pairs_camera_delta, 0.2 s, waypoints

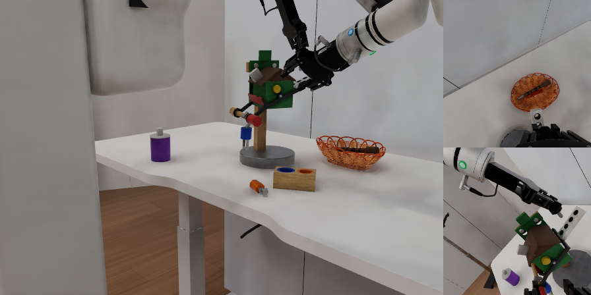R 152 -142 828, -52 25 82, 78 54 33, 41. L 189 -226 956, 38 88 30, 20 23 -95, 24. Camera 282, 0 -97 -24

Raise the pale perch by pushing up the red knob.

R: position x=-25 y=+23 z=+11 rotation rx=-1.4 ry=+5.2 rz=+17.1 grip=+1 | L: position x=+2 y=+0 z=-1 rotation rx=+0.7 ry=-0.2 rz=+0.9 grip=-24
